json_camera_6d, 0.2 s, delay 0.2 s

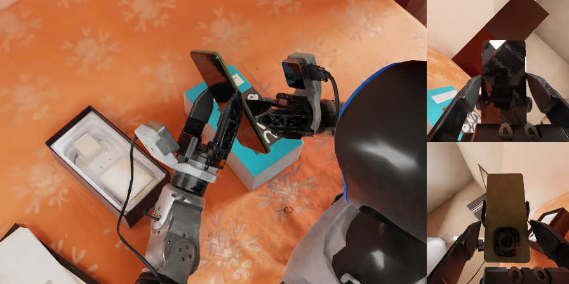R 42 -40 707, -87 -4 -50, -48 -19 85, 82. L 12 -60 688, 36 -93 -1, 47 19 -86, 73. Camera 786, 0 -45 -89
{"right": {"position": [0.042, -0.040, 0.707], "rotation": [0.128, -0.980, -0.151, -0.483, -0.194, 0.854], "gripper": 0.082}, "left": {"position": [0.012, -0.060, 0.688], "rotation": [-0.806, -0.307, -0.507, 0.471, 0.186, -0.862], "gripper": 0.073}}

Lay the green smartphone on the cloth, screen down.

{"right": {"position": [0.033, -0.039, 0.703], "rotation": [0.122, -0.980, -0.157, -0.480, -0.196, 0.855], "gripper": 0.082}, "left": {"position": [0.012, -0.060, 0.688], "rotation": [-0.806, -0.307, -0.506, 0.471, 0.185, -0.863], "gripper": 0.032}}
